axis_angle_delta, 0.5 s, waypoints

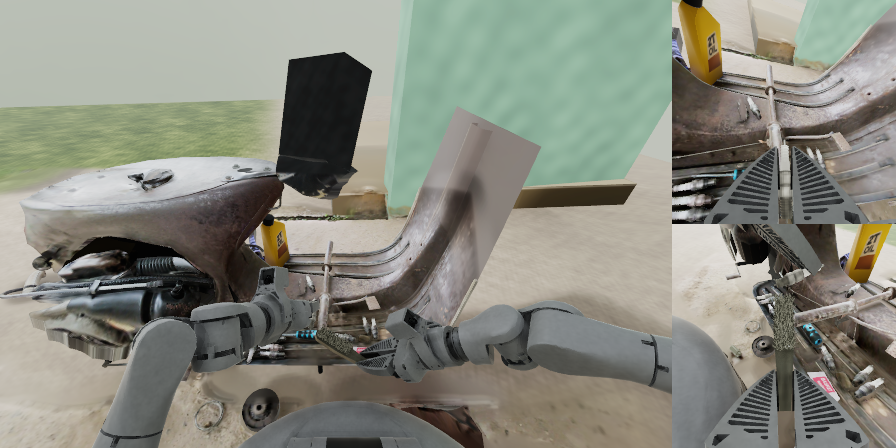R 410 -37 109, 30 64 -71, 91 -42 0, 20. L 514 91 185, 70 -31 -64, -15 -94 30, 16. Base. Camera 35 26 735, 84 0 -54, 0 -100 0

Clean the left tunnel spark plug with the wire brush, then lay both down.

right position: -0.4 -0.4 -0.4; rotation: -0.05 0.99 0.09 0.3; gripper: 0.0
left gripper: 0.0
base: 0.0 0.0 0.0
